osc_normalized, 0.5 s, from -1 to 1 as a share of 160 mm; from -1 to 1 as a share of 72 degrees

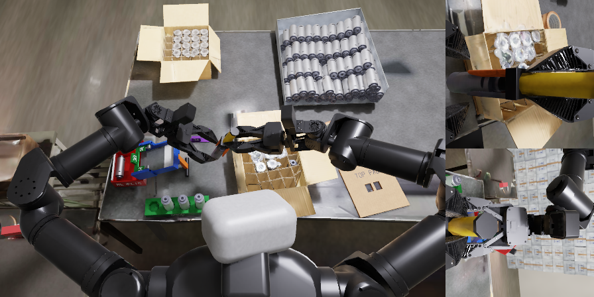R 430 28 303, 13 94 -30, 99 -14 -1, 22. L 437 71 215, -11 -74 -66, -99 14 0, 55. Camera -38 29 1153, 46 2 -89, 1 -100 -1

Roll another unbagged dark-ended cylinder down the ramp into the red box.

[-0.002, 0.001, 0.000, 0.000, 0.000, 0.000, 1.00, -0.009, -0.005, -0.012, -0.001, 0.006, -0.001, 1.00]
